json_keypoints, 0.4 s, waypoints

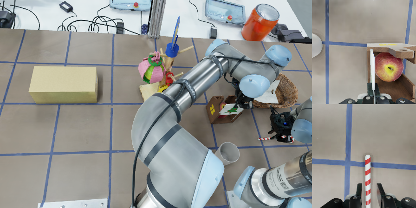R 353 -516 51, 0 0 -100, 100 7 0, 25. L 447 -301 175, -2 -2 -100, 100 8 -2, 3. Camera 1 199 954, 49 -16 -86, -8 -99 14
{"right": {"points": [352.5, -516.9, 170.6, 330.1, -517.9, 50.6, 375.0, -515.0, 50.7]}, "left": {"points": [449.0, -298.9, 294.6, 458.3, -300.5, 174.4, 435.0, -302.3, 174.9]}}

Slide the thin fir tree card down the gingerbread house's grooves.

{"right": {"points": [352.5, -516.4, 170.6, 330.0, -518.2, 50.6, 375.5, -515.1, 50.7]}, "left": {"points": [448.2, -300.4, 259.6, 456.6, -300.6, 139.5, 436.7, -302.1, 139.8]}}
